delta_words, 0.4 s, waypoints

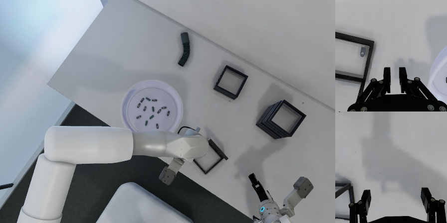R 310 1061 -109, 8 93 37, 63 24 -74, 72. L 65 1092 20, 0 100 0, -85 0 53, 13. Camera 1158, 0 99 13, 100 0 0

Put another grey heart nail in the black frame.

R right 0 tipaway 0 L left 78 up 3 away 58 ccw 23 close 1
